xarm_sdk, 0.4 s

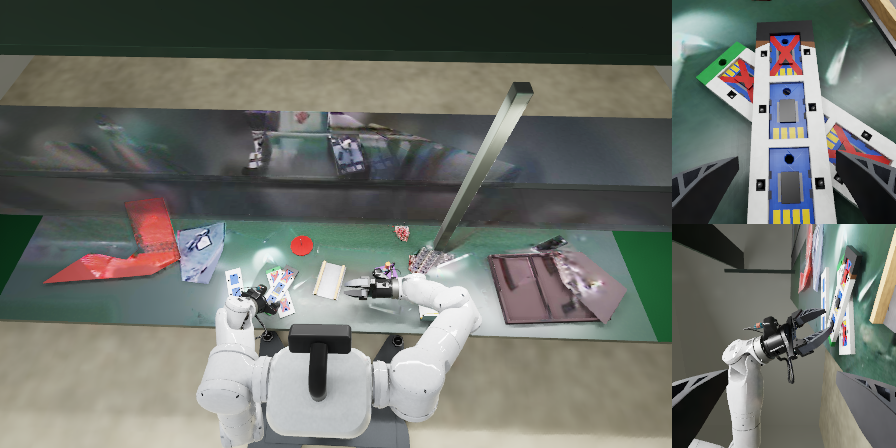R 354 -66 140, -3 100 0, 0 0 -100, 81. L 348 243 40, 50 -25 -83, -45 -89 -1, 81. Camera -96 -41 1377, 51 2 -86, 3 -100 -1
right.set_servo_cartesian([353.6, -66.1, 140.0, -89.9, -0.1, 1.7])
right.set_gripper_position(765)
left.set_servo_cartesian([347.9, 242.6, 40.5, -179.6, -34.1, -27.2])
left.set_gripper_position(763)

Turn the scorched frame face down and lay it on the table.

right.set_servo_cartesian([353.6, -66.3, 140.0, -90.1, -0.1, 1.6])
right.set_gripper_position(755)
left.set_servo_cartesian([352.3, 238.4, 21.2, -180.0, -34.3, -27.0])
left.set_gripper_position(754)
